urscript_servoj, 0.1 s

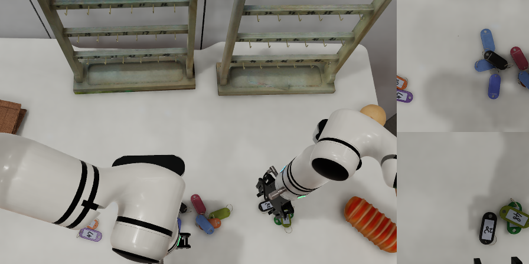R joints 58 76 -154 -88 83 61 119, 296 -179 82, -3 8 -100, -87 -49 -1, 37. L joints -104 -88 173 102 -93 -49 -106, 208 32 160, 0 0 -100, 0 -100 0, 37. Camera 151 3 866, 36 -5 -93, -2 -100 4
servoj([1.0156, 1.3342, -2.6938, -1.5419, 1.4502, 1.0728, 2.0744]) # right
rq_move(102) # right
servoj([-1.8121, -1.5404, 3.0127, 1.7750, -1.6304, -0.8600, -1.8582]) # left
rq_move(102) # left

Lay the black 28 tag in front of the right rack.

servoj([0.9995, 1.3453, -2.6877, -1.5172, 1.4504, 1.0621, 2.1597]) # right
rq_move(107) # right
rq_move(105) # left
